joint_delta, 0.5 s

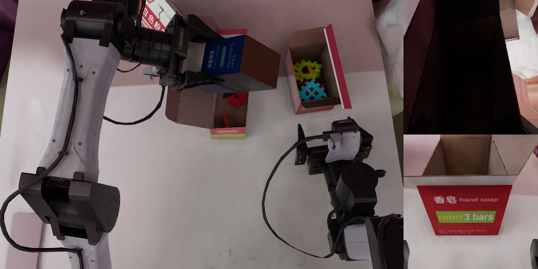R joints 6 109 19 71 -3 -1, 391 -180 55, 93 15 -33, 16 -99 0, 98. L joints -6 133 136 -83 64 -94, 448 31 253, -2 -91 -42, 99 -7 11, 65. Camera 160 -14 873, 25 10 -96, 4 -99 -10

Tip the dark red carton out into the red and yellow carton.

L524560541375636592495
